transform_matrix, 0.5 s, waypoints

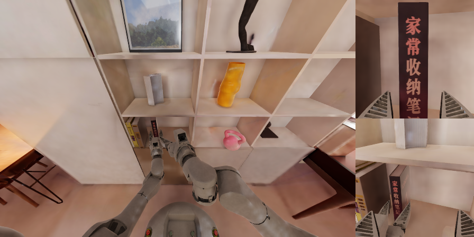R 465 67 298, 88 34 -35, 36 -93 0, 119. L 662 212 134, 98 21 0, 21 -98 0, 74. Base. Camera 52 25 717, 81 1 -59, 0 -100 0
right matrix: 0.323 0.359 0.876 0.465 0.123 -0.933 0.337 0.067 0.939 -0.001 -0.345 0.298; gripper: 0.119
left matrix: 0.001 0.208 0.978 0.662 -0.003 -0.978 0.208 0.212 1.000 -0.003 0.000 0.134; gripper: 0.074
base: 0.000 0.000 0.000

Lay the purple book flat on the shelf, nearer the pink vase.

left matrix: 0.000 0.208 0.978 0.668 -0.002 -0.978 0.208 0.214 1.000 -0.002 0.000 0.133; gripper: 0.073
